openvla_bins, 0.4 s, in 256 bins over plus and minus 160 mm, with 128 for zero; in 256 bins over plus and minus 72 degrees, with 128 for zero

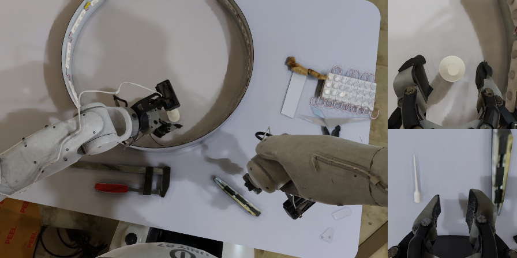R 173 130 831, 8 27 96, -77 62 -12, 36. L -61 -41 879, 64 -16 75, 42 89 -17, 65. Camera 897, 0 -18 -98

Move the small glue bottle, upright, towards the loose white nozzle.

150 107 137 136 124 140 76 128 128 128 128 128 128 0
